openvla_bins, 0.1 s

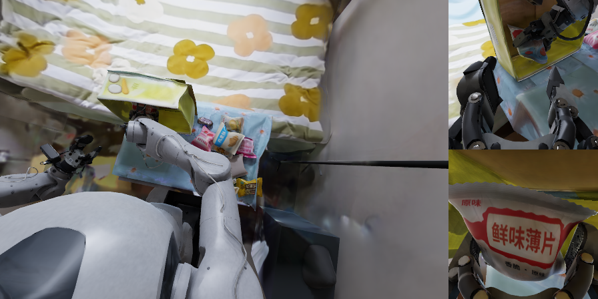R -376 -170 839, -35 -46 81, 90 6 42, 105. L -537 -28 732, 69 -72 9, 72 68 -10, 55. Camera 868, 0 -14 -99

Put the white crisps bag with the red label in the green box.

128 129 129 128 128 128 216 128 128 128 128 128 128 117
